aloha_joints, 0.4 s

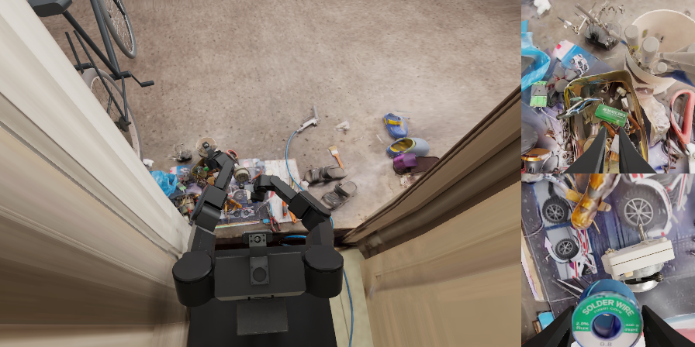R joints -46 10 57 -61 -38 42 69, 473 3 104, 4 25 -97, 99 -14 0, 52. L joints 52 -1 -34 43 21 61 -53, 655 238 197, 48 47 -74, 64 -76 -6, 11. Camera -134 7 1438, 49 -3 -87, -5 -100 0
[0.912, -0.026, -0.599, 0.751, 0.360, 1.058, -0.930, 0.11, -0.805, 0.182, 0.988, -1.060, -0.671, 0.732, 1.208, 0.52]

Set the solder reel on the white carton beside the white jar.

[0.914, -0.036, -0.599, 0.752, 0.358, 1.057, -0.930, 0.11, -0.823, 0.232, 0.923, -0.959, -0.669, 0.644, 1.174, 0.41]
